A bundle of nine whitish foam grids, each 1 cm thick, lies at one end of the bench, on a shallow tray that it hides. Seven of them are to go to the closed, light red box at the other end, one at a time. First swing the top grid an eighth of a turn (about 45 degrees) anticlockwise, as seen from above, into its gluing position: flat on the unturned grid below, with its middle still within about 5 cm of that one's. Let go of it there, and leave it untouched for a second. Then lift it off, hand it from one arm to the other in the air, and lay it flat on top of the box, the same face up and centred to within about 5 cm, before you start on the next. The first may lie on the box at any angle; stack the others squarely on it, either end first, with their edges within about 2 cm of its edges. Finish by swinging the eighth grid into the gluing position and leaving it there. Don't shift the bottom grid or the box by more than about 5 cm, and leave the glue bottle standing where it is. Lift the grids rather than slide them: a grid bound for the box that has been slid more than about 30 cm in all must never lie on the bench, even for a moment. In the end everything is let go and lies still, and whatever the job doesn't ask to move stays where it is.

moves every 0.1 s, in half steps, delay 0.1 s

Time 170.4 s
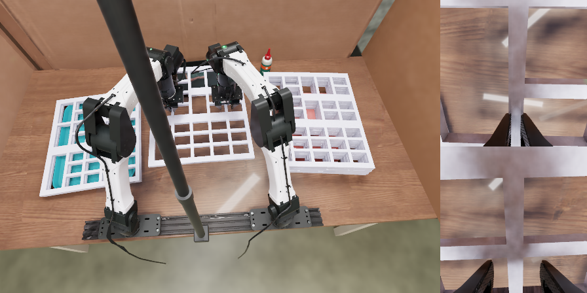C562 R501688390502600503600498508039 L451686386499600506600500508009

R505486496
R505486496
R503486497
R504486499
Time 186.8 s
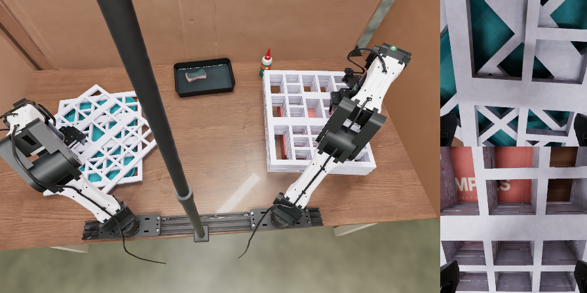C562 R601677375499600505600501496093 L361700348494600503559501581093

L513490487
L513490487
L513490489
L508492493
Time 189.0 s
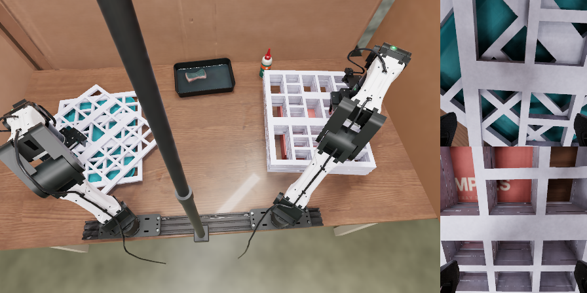C562 R601677375499600505600501496093 L364698346495600503559501581093

done
